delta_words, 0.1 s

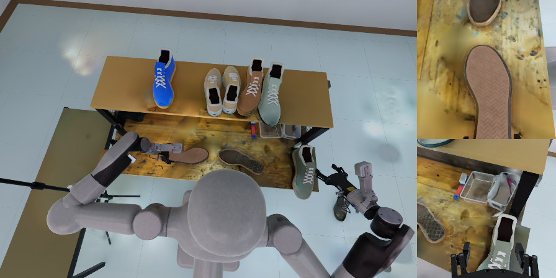R 508 805 157, -21 60 78, 97 0 26, 69. L -179 996 276, 40 91 10, -3 12 -99, 69. Camera 1067, 1 94 34, 100 -2 0

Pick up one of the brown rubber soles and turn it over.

L right 15 down 7 near 5 cw 5 tipleft 3
